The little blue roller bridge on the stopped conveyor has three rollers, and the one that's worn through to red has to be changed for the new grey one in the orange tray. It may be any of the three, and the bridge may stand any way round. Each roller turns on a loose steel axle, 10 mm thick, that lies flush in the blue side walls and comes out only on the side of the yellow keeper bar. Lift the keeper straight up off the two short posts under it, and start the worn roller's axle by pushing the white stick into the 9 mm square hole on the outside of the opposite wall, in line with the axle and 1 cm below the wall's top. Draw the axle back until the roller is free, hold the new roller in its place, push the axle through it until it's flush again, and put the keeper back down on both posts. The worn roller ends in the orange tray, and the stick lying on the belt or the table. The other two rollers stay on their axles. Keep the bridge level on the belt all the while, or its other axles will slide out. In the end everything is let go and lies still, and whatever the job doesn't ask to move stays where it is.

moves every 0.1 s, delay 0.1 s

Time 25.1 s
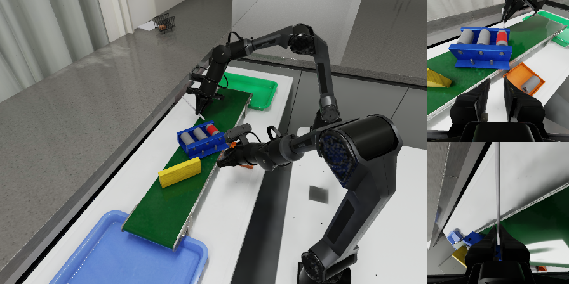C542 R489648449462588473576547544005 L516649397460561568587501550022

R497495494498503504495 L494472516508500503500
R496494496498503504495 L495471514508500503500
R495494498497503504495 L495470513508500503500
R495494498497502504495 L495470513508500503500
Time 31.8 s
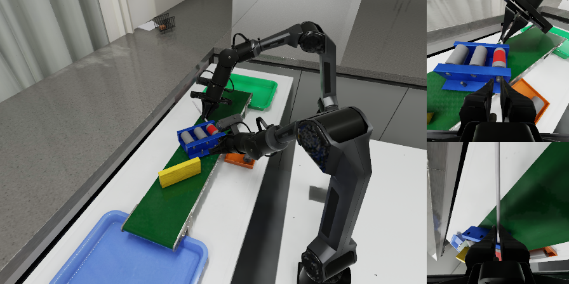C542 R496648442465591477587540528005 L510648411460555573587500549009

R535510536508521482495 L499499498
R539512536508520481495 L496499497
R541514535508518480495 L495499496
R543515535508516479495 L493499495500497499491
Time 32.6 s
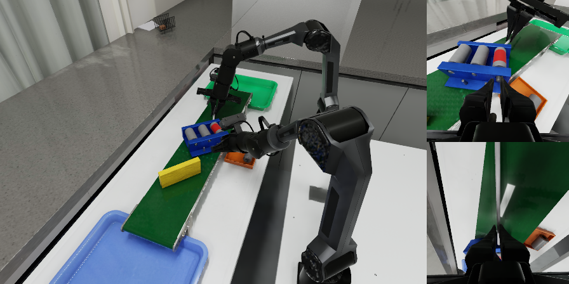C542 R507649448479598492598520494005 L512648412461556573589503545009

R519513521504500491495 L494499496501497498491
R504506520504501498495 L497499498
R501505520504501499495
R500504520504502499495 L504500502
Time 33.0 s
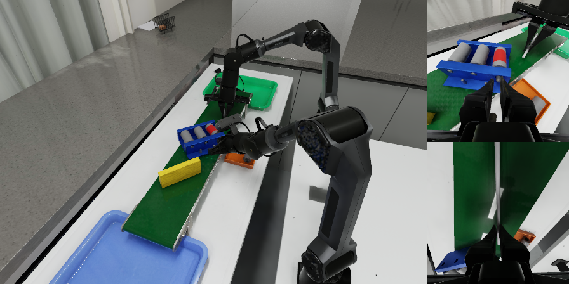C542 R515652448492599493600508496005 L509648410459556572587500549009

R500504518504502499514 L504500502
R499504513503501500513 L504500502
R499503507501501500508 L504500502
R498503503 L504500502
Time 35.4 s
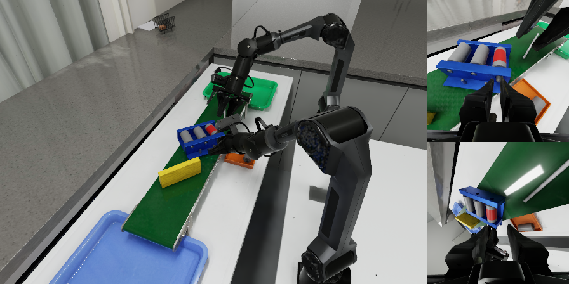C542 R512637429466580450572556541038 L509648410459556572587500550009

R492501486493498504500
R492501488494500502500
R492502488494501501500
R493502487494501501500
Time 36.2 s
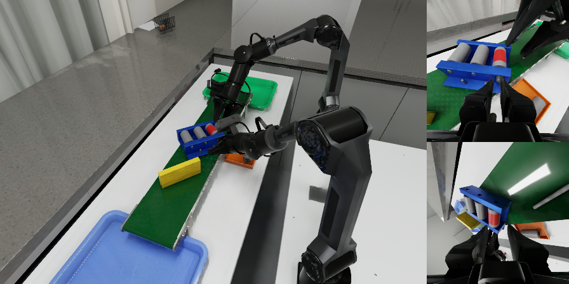C542 R509641427465577447568560542038 L509648410459556572587500549009

R498495489494500500500
R498494489495501501500
R497493489495501501500
R498494491495501501500
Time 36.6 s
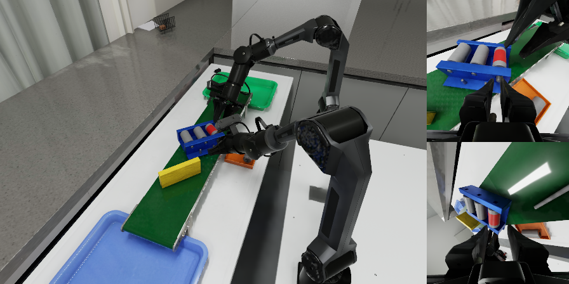C542 R509642426465577446569560541038 L509648410459556572587500549009

R499496494497500500500
R500498497
hold
hold
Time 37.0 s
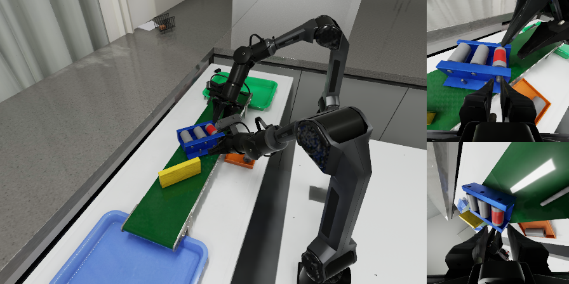C542 R508641425464575445568562539038 L509648410459556572587500549009

R495505497500503500500 L500500500500503500491
R491512495500506500500 L500500500500506500491
R489516493499507500500 L500499499500508500491
R488519494499508500500 L500499499500508500491
R490517496500506499500 L501499499500505500491
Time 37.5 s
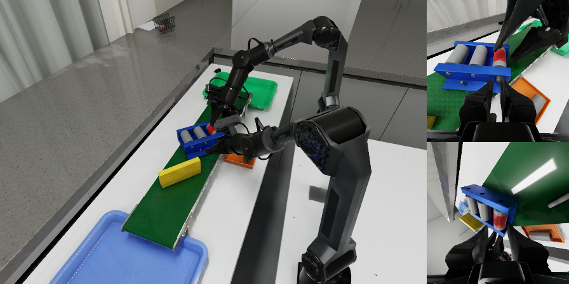C542 R506643422461574446570562535038 L509648410464556574590501543009

R491515497500503499500 L501500500
R495510499
R497505500
hold
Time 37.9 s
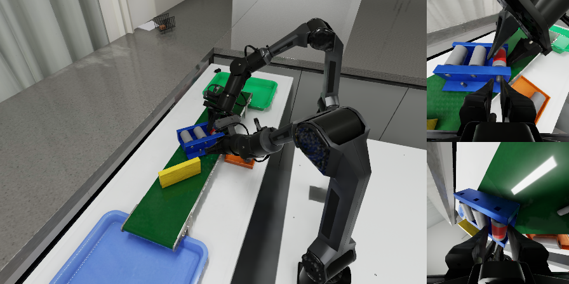C542 R503648421460575447572561532038 L509648410466556575591501541009

hold
hold
hold
R500499501501500501461
R500499500501500501461
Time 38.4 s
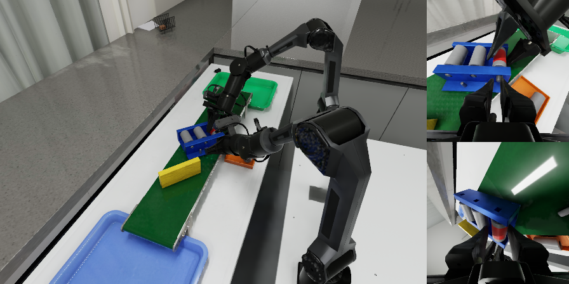C542 R503648421460575447572562532034 L509648410466556576591501541009

R500499500501500501471
R500499500501500501471
R500499501501500501471
L504500493
L507500485
L510500479
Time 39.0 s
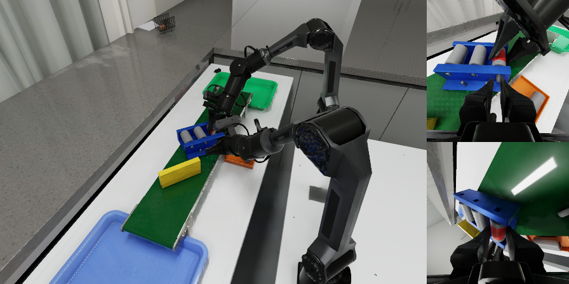C542 R503649421460575447572562532030 L509648409466556576591500541009

L511500477
L511500476
L511501476
L510501478
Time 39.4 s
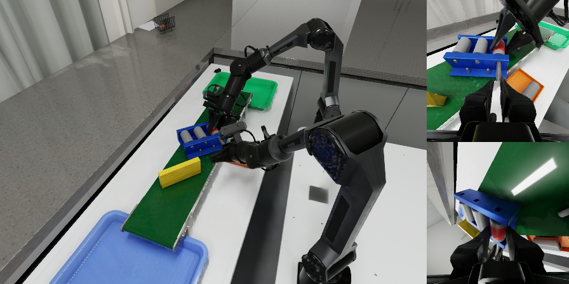C542 R503648421459575447571562533030 L513647402466556576591500541009

L509501480
L505501487
L501501494
L499501498
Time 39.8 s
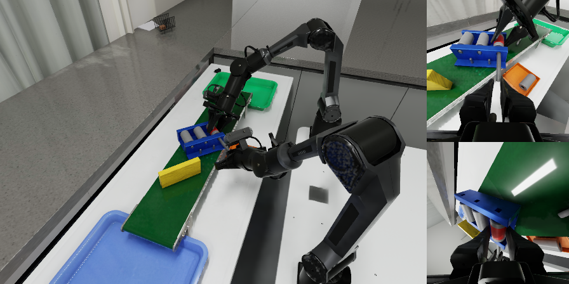C542 R503648421459575448571562533030 L516647395466556576591499541009

L498501500
R506492501 L498501500
R511485504 L498501500
R510488504 L498501500
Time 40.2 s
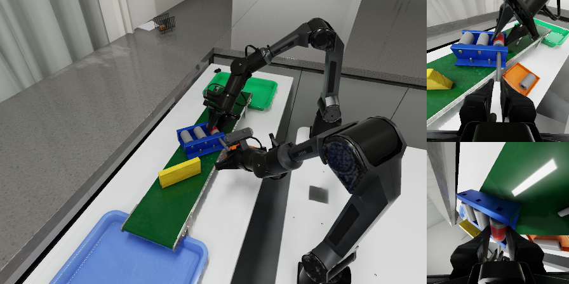C542 R503648421458575448571562532030 L517647394466556576591499541009

R512490505
R513492506
R513492506499500497490
R512493505
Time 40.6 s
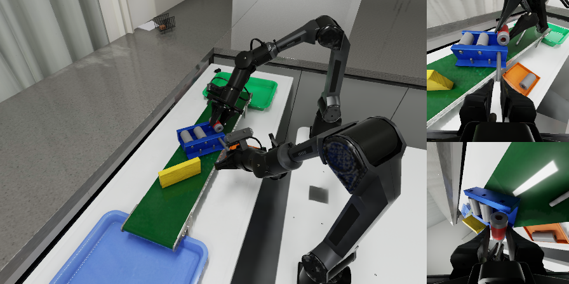C542 R506642423457574448570563533030 L516647394466556576591500541009

R510496504
R509498503
R508498504
R508498504
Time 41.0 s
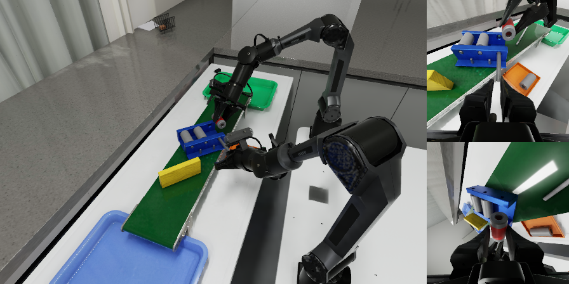C542 R508639423457574448570563532030 L516647394466556576591500541009

R508498504
R507499503
R505502503
R504504502
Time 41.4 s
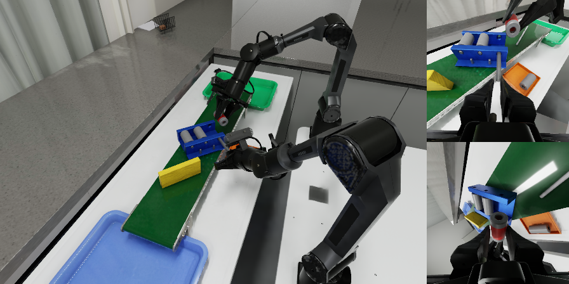C542 R509636424457574448570563533030 L516647394466555576591500541009

R503505502
R503505502
R503504502
R502504501
R501503501
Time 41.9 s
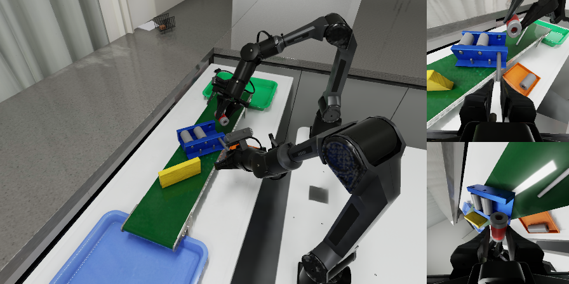C542 R510637424458574448571563532030 L516647394466555576591500541009

R501502500
R500502500
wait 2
R504499498500504498490
R508496496500508496490
R514494493501515493490
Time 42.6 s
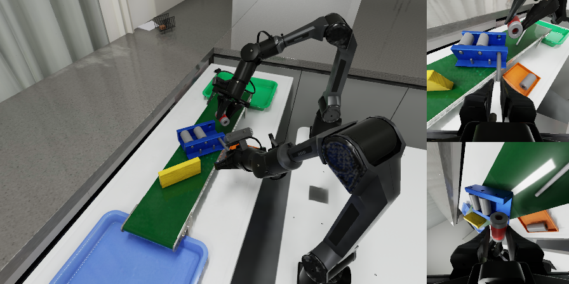C542 R511637425459575448574561530030 L516647394466555576591500541009

R518491491502519492490
R517494492502522493490
R516497494502523494490
R514504495502524495490
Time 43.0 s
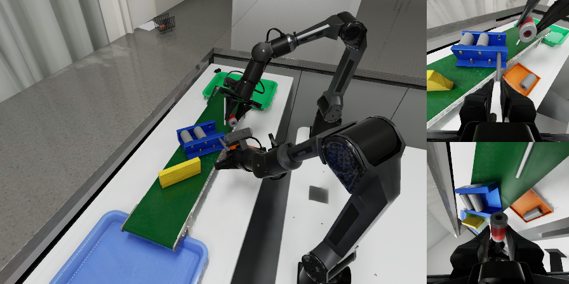C542 R519636421460581457585551515030 L516647394466555576591500541009

R513508495502524496490
R511519496503524496490
R509526496503523497490
R502519499503515500490
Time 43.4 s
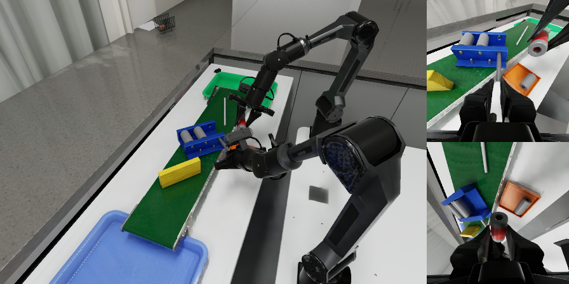C542 R527641418460586469592540493030 L516647394466555576591500541009

R496517500502510503490
R493516500502506505490
R492518499502504505490
R492518499503503504490
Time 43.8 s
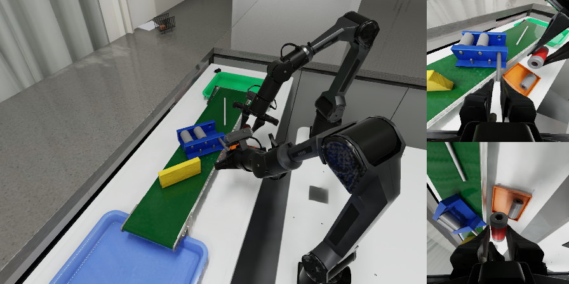C542 R530647418460588475591536481030 L516647394466555576591500541009

R492515499503502504490
R491512499503501504490
R491510500503499505490
R490510500503498505490
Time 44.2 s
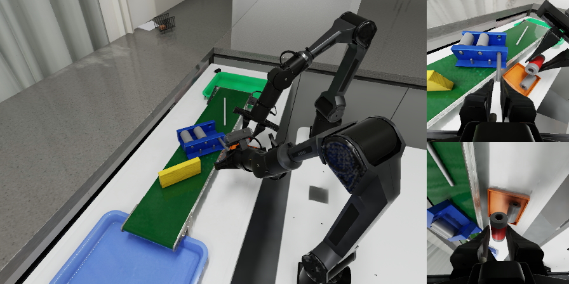C542 R531653417460589478591535476030 L516647394466555576591500541009

R490510500503498505490
R490509499502498505490
R490508499502498505490
R491505499502497505490
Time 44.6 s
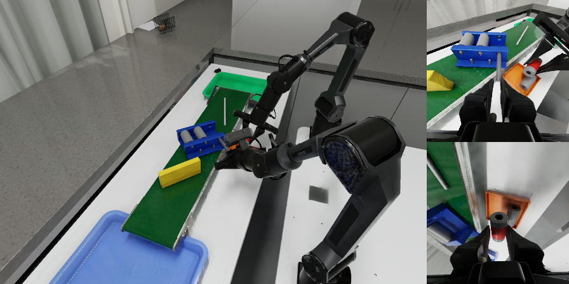C542 R531656418460589479591535476030 L516647394466555576591500541009

R491502499502497505490
R491501499502497505490
R491501499502498505490
R491501499502498505490
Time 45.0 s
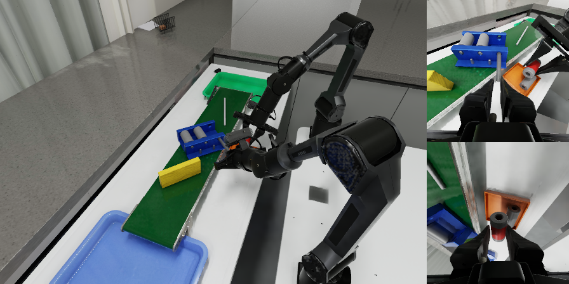C542 R532657417460589478591535477030 L516647394466555576591500541009

R491500499502498505490
R492500500502498504490
R495500500502498503490
R497500500
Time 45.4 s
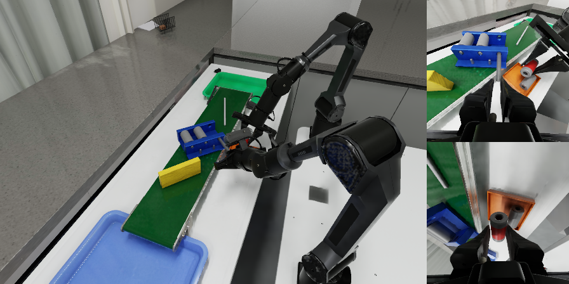C542 R530657417457588479590538477030 L516647394466555576591500541009

hold
hold
hold
hold
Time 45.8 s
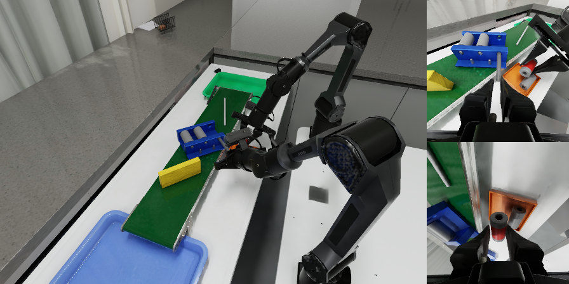C542 R529657417457588479589539479030 L516647394466555576591500541009

R495509501
R490519502
R488523502
R488523503
R490519505
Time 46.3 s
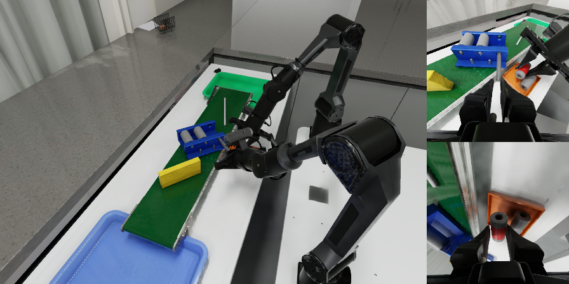C542 R527663417457588479590539481030 L516647394466555576591500541009

R492515505
R495508504
R497503503
R499500502
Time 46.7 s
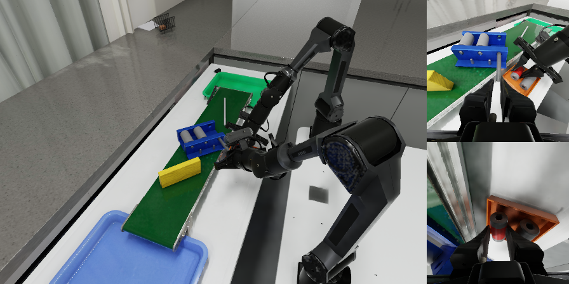C542 R524668418457588479590540481030 L516647394466555576591500541009

R500499502
R500498502
R500499502
R500499502499501499514
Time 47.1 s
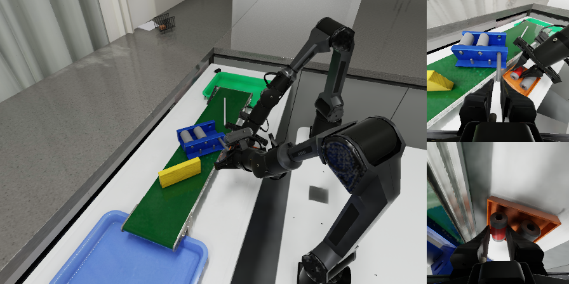C542 R524669418457588479590540481030 L516647394466555576591500541009

R501499501499500499505
hold
R501499499
R502499499
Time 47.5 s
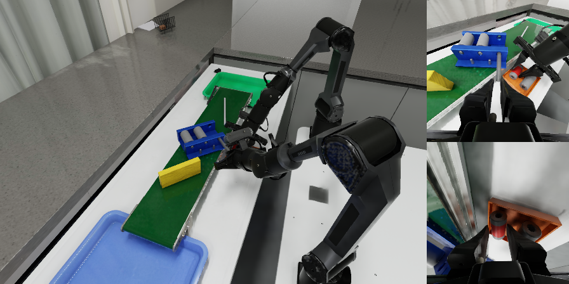C542 R524668419456588479590540480034 L516647394466555576591500541009

hold
hold
R505486498
R510473497
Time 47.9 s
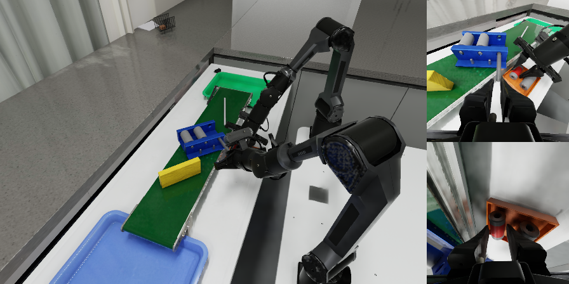C542 R525668418457588478590539480034 L516647394466555576591500541009

R517464494498502496500
R522460491498503491500
R521471490497505486500
R520483490496507482500
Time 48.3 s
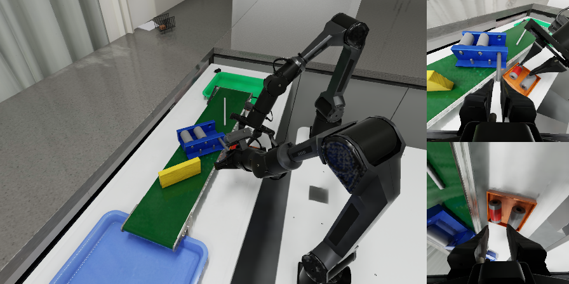C542 R529658417460589477591535477034 L516647394466555576591500541009

R517497491495507481500
R514504491496506482500
R510508493497504486500
R507511496498504490500
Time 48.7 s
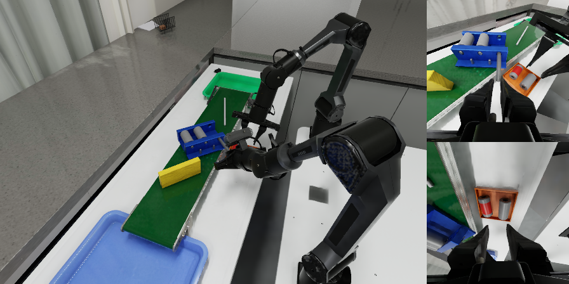C542 R534653414476594475594516470034 L516647394466555576591500541009

R504512497498503494500
R503513498499502495500
R502514499499502496500
R502515499499501497500
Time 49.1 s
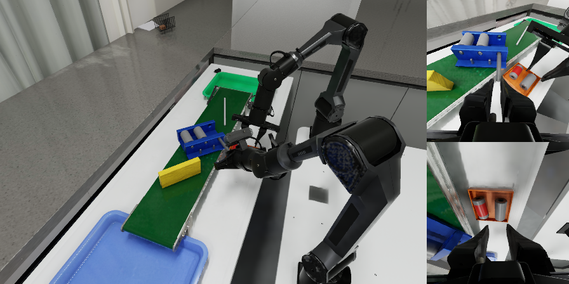C542 R535655413481595474594511468034 L516647394466555576591500541009

R502513499499501497500
R503511499500501497500
R503509500
R503508500
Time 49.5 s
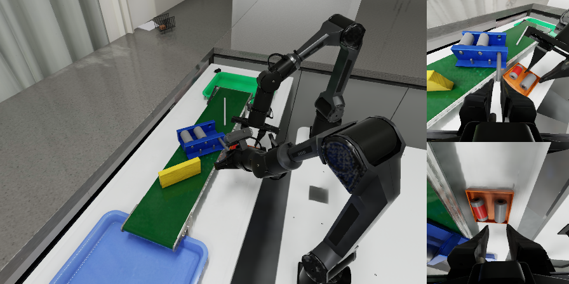C542 R535657413481595474594510468034 L516647394466555576591500541009

R503507500
R503507500
R502506500
R502504499
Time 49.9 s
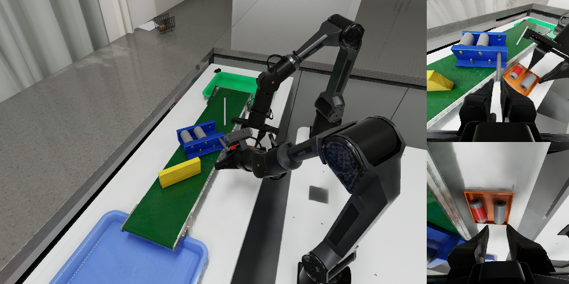C542 R535658413482595474594509467034 L516647394466555576591500541009

R501502499
hold
hold
hold
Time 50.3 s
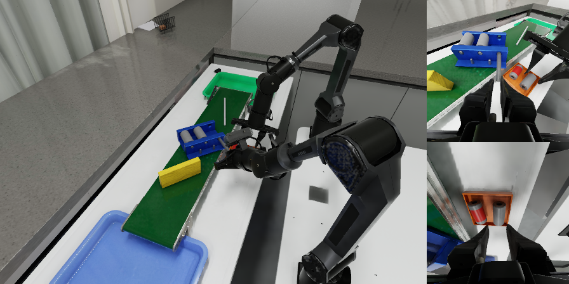C542 R536659413483595474594508466034 L516647394466555576591500541009

R499510500499501500500
R498520501499502499500
R498523501
R497521502
R497517502
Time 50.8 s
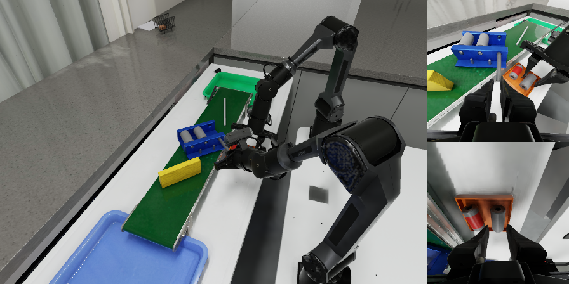C542 R536665413484595474593506465034 L516647394466555576591500541010

R497515503
R498509502
R499504502
R500500502
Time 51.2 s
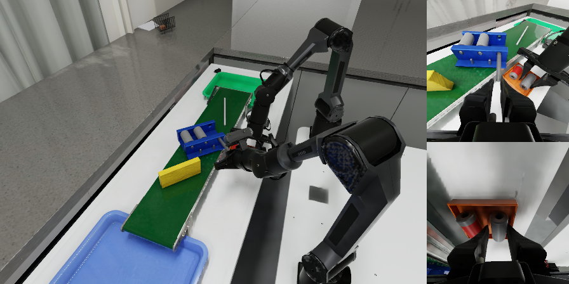C542 R535670413484595474593506464034 L516647394466555576591500541010

R500499502
R500499502
R500499502
R500499502500500499465
R500499501500500499465
